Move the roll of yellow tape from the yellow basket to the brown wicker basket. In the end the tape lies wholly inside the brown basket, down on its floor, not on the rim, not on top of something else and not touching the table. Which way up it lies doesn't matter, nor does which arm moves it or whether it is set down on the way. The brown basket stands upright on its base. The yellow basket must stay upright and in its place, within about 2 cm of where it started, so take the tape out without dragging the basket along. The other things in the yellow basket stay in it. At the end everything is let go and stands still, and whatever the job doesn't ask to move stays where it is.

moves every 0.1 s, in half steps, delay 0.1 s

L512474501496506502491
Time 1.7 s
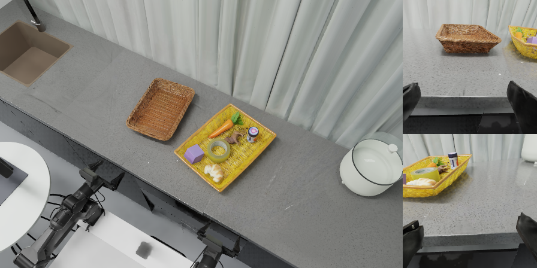C560 R524810321545520587588508453115 L404809386554518582584499445116

L522448502492510505491
L545414510487516509487
L563392517483520513491
L580390528483522515487
L592396533481524515491
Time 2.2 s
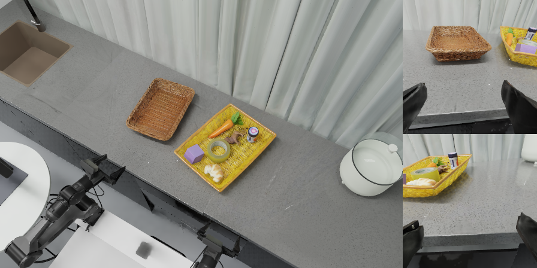C560 R524810321545520587588508453115 L411795387560526576578499438097

L603410538483522515487
L611418541483522515491
L604438536485516513487
L592452531489514511491
L584462527489512509495
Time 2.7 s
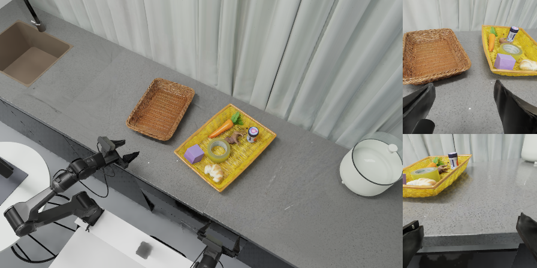C560 R524810321545520587588508453115 L431778394567541562569498427076

L559472519495510508500
L561476515495510508491
L569478513493510508491
L581472516494512506500
L559476511496508504500
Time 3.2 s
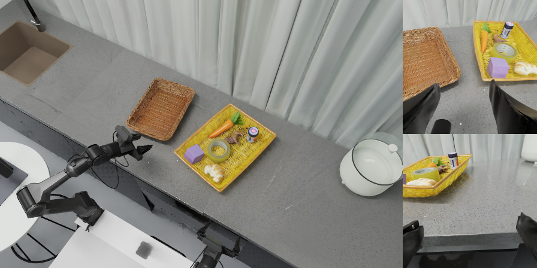C560 R524810321545520587588508453115 L445775400568549555564499423065

L560480509498508504491
L568480505496510506491
L582478508496510506500
L558480505498508504500
L558482503498508504491
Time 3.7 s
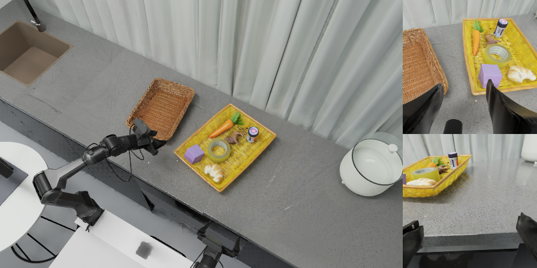C560 R524810321545520587588508453115 L461775403568556548559498419056

L564482501498508504491
L576482498498510506500
L554482496500508504500
L553484492500508504500
L559482491500508502500
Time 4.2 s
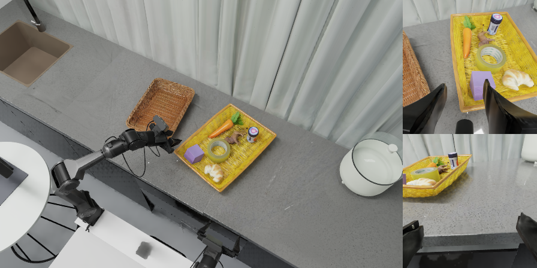C560 R524810321545520587588508453115 L475778405566562542554498416048

L571484489500508504500
L549480490500506502500
L547482486500506502500
L551482484500508502500
L562484481500508502500
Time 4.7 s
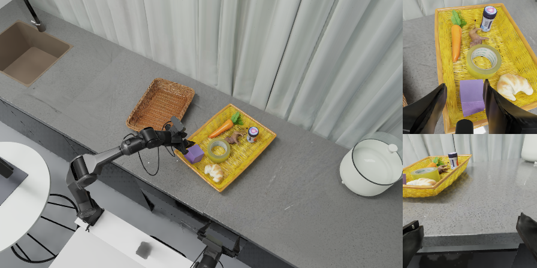C560 R524810321545520587588508453115 L490783405564567536550499413048

L542478481502506500500
L540478477502506500500
L544478473502506500500
L550480472502508500500
L536474475502506498500
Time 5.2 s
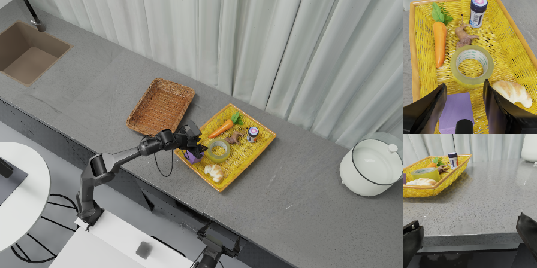C560 R524810321545520587588508453115 L504791403562572531546499411048

L524470476502504498500
L518460477502504496500
L514456477502504496500
L510452479502504496500
L504448478504502494500
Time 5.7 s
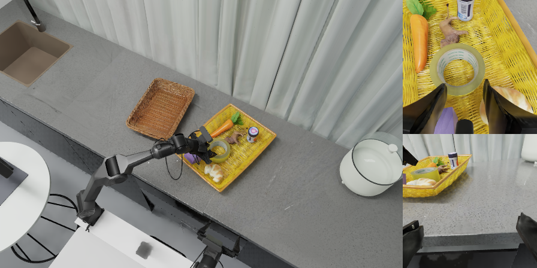C560 R524810321545520587588508453115 L512800400560575528542500409048

L500442480504502494500
L497438482505502492500
L497434484505502492500
L495434486505502492500
L495436484505502492500
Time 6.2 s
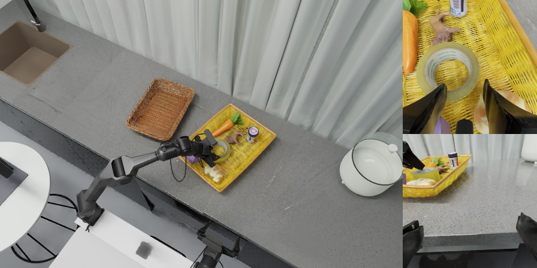C560 R524810321545520587588508453115 L516803399559577526541500409048

L491432485505500492500
L489428487505500492500
L485424489505500490500
L483422491505500490500
L483422491505500490500
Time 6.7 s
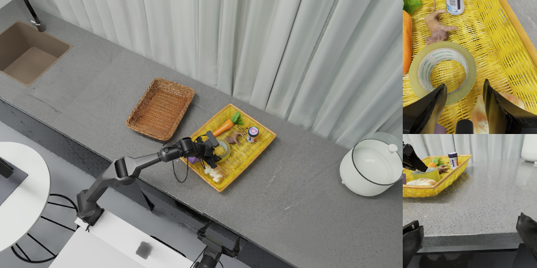C560 R524810321545520587588508453115 L517805398558577526541500409048

L483420491505500490500
L485424491505500490500
L489434493505500490500
L492456495503500492500
L496482500
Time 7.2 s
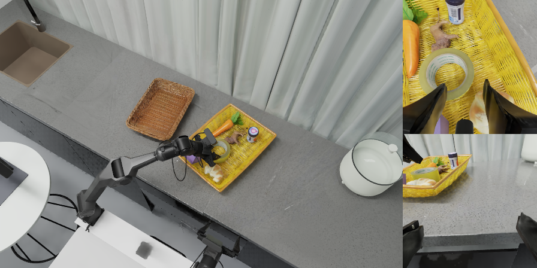C560 R524810321545520587588508453115 L516796397560575527540501409048

hold
L500506500
L500506500
L500506500
L500506502
L500506500
L500504500
hold
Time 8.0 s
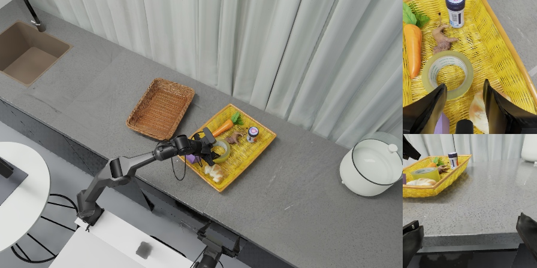C560 R524810321545520587588508453115 L515795397561574527540500409048

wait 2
L517526507
L533550513500500502500
L529546510
L535556513
L541556515502500500500
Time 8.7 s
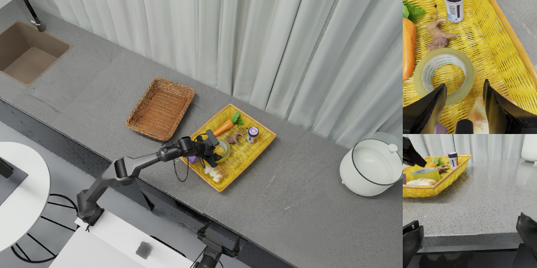C560 R524810321545520587588508453115 L518802398559576527540501409048

L543550515
L539546515
L535538515
L527520512
L517508507
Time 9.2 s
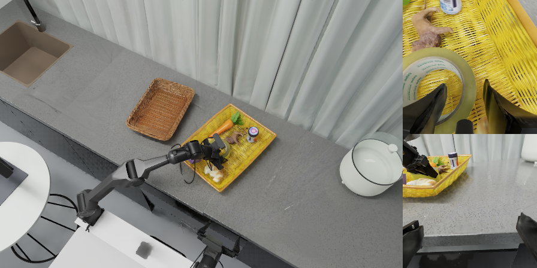C560 R524810321545520587588508453115 L526813400559576527541501409048

L508500505
L502496504
L500496502502500502460
L500494502502500502460
L498496500500500502467
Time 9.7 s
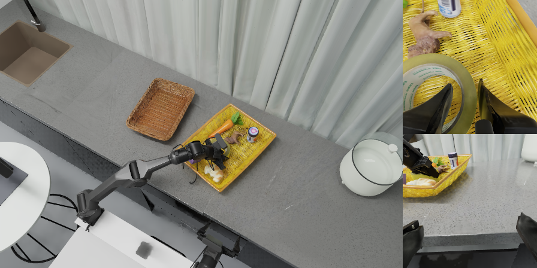C560 R524810321545520587588508453115 L528814401560575527541501409029

L496500500500500502476
L498500500500500502476
L498502500500500502476
L498488500502500498490
L498476500
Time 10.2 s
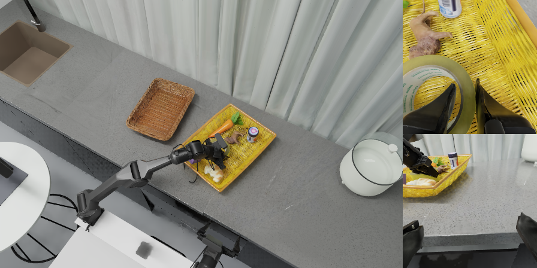C560 R524810321545520587588508453115 L527814401560575527541501409025

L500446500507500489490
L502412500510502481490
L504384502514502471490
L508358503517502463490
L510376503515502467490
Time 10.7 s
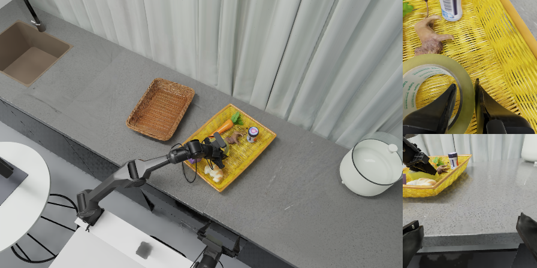C560 R524810321545520587588508453115 L526809401561574528541501409023

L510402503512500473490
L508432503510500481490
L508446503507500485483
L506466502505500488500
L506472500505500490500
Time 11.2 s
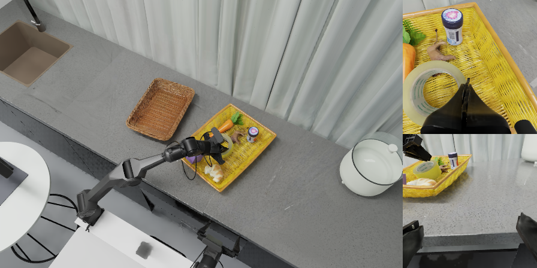C560 R524810321545520587588508453115 L527798401568566531541501409000

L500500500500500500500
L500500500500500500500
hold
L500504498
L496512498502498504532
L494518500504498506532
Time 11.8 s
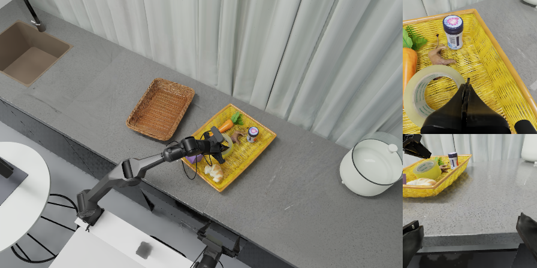C560 R524810321545520587588508453115 L528796402570564532541502409005

L486536497507496511540
L482548497511496513522
L496552502511496511509
L509550509510498507500
L515544511506498504500
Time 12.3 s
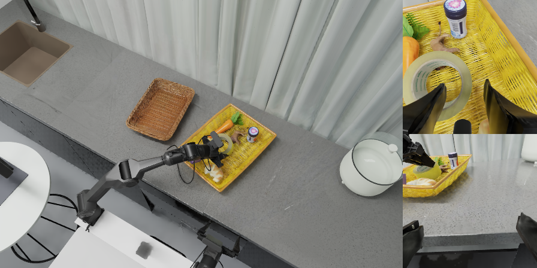C560 R524810321545520587588508453115 L525803401565566537543509410049

L515550513504498506500
L511542509502500506500
L511532509
L511522509
L513520511
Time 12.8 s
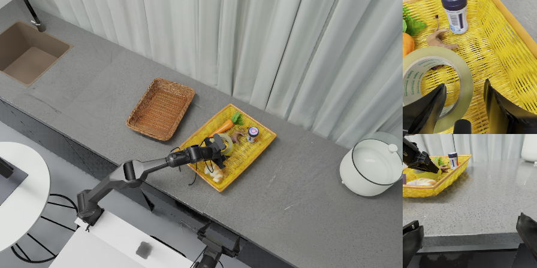C560 R524810321545520587588508453115 L528809403563567539543511410049

L513522511
L509522509
L506524506
L504524506
L502520504
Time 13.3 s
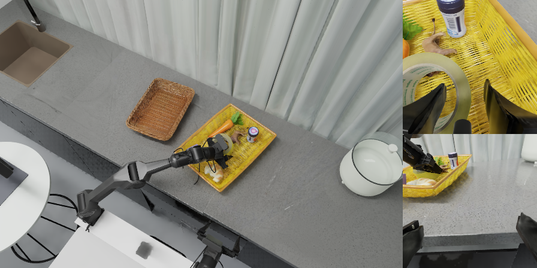C560 R524810321545520587588508453115 L531811404565566539542512410049

L498518504
L496514504
L494512504
L494512504
L494512504
L496512502
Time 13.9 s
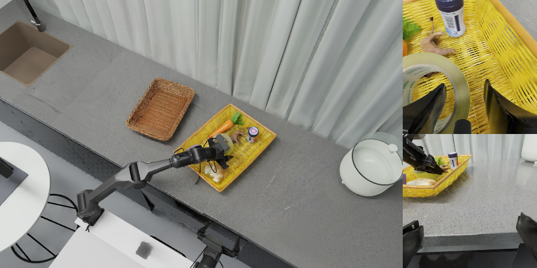C560 R524810321545520587588508453115 L531812404564566539542512410049

L496510504
L498506502
hold
hold
hold
L500500500500500500460
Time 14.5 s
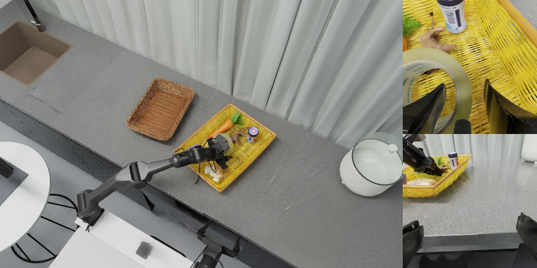C560 R524810321545520587588508453115 L531813404563567539542512410049

L500500500500500500460
L500500500500500500465
L500504496500498500477
L500504496500498500477
L500504498500498500477
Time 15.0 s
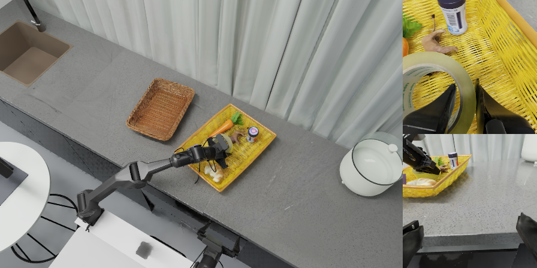C560 R524810321545520587588508453115 L531812405563567539542513410024

L500494500
L500484500502500498490
L498450498505502492490
L496416498507502489490
L490388493509504483490
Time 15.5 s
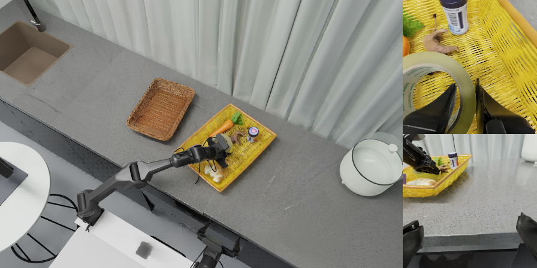C560 R524810321545520587588508453115 L530812405563567539543512411024

L489360491512504477490
L494374494512506477490
L498400496512506481490
L502430496509504485490
L504446498509504487490
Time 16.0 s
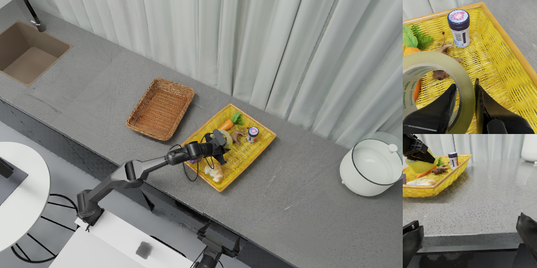C560 R524810321545520587588508453115 L528801404566564540544511411023

L504450498509504489490
L506446498509504487490
L506448498509504487490
L504458500507502490490
L504478500504502494490
